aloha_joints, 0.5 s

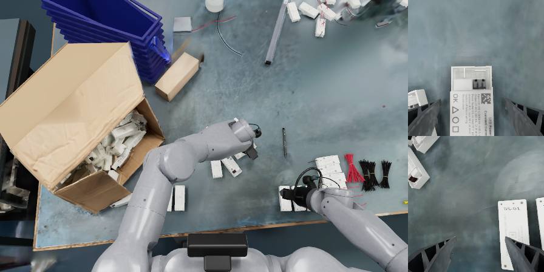R joints -10 14 -30 -127 109 30 -15, 255 -282 105, 30 32 -90, -4 -94 -35, 45. L joints 8 -104 44 -48 -114 36 0, 456 -157 29, 17 -26 -95, -84 -54 0, 57. Camera 50 34 1220, 36 -1 -93, 0 -100 1
[0.147, -1.820, 0.770, -0.844, -1.997, 0.629, -0.002, 0.73, -0.176, 0.245, -0.521, -2.215, 1.899, 0.520, -0.267, 0.57]

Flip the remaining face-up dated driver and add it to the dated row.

[0.194, -1.832, 0.742, -0.786, -1.936, 0.648, -0.018, 0.28, -0.152, 0.310, -0.547, -2.127, 1.908, 0.451, 0.080, 0.61]
